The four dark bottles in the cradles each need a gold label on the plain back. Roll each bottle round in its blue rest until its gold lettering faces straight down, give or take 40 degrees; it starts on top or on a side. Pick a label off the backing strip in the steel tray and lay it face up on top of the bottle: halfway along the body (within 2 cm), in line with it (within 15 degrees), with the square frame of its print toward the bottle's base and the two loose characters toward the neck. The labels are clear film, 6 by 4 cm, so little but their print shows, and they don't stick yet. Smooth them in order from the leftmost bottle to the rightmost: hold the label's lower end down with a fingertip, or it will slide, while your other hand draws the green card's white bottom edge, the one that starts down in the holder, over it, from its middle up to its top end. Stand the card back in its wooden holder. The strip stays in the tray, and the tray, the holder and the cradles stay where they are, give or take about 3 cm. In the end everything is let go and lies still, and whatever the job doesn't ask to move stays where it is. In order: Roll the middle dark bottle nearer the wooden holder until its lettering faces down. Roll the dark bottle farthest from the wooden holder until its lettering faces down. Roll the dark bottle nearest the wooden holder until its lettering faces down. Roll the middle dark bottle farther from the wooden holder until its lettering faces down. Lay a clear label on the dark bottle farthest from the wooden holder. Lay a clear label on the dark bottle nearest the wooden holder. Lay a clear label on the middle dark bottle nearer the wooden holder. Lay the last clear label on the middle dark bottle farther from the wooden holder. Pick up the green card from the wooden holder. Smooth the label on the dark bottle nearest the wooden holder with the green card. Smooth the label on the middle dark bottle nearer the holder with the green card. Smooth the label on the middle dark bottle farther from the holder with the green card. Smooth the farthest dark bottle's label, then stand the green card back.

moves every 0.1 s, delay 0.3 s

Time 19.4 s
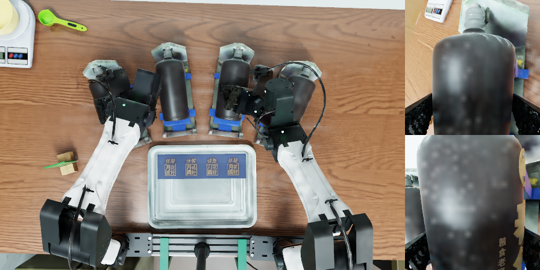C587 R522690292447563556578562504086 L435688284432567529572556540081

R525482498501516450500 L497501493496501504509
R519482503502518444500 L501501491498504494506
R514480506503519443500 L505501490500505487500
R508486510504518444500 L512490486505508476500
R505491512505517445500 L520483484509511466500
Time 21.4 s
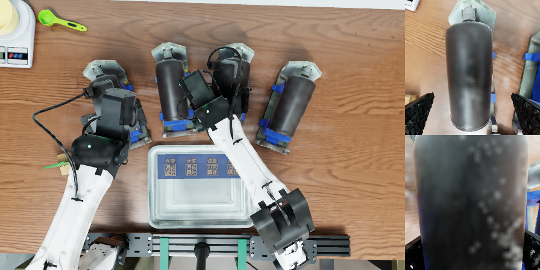C587 R524692292537579549593467482081 L442676275468584544592517534088

R490498487498489545500
R491497487499489545500
R492495486499489544500
R495500486498491540500
R499505486496492537500
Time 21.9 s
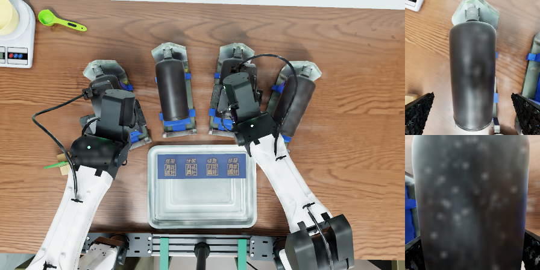C587 R522692292486582555598521493081 L441676274467583544592519535088

R502505487496494527500
R504504490497496519500
R505499494500499509514
R506495498502500503509
R510496494501501499506
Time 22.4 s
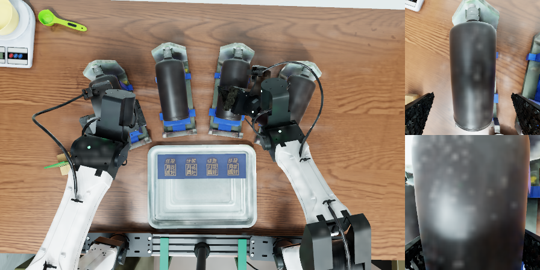C587 R521691291449565555580560504081 L441676274466583544592519535088

R513498490501500496500
R516490483501499497500
R520482476501498497500
R524475473502498498500
R524470472503497499500
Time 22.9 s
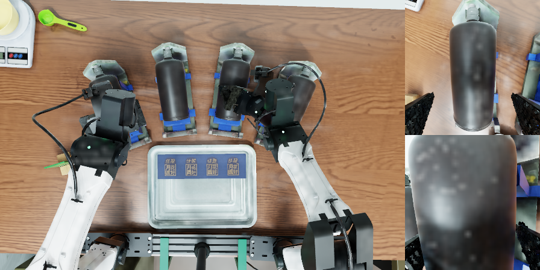C587 R522691291447564556578562502089 L441676274466583544592519535088

R517472480504497499500
R509473488505497500500
R502482492504496500500
R501487494504497501500
R501487497505497501500
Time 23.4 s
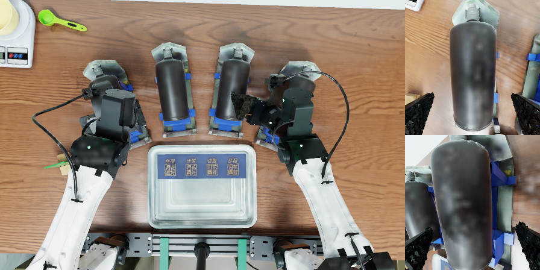C587 R530683283451567555580559499089 L441676274466583544592519535088

R501487497505497501500
R501487497505497501500
R501487497505497501500
R500490497504497501500
R499496496502497501500
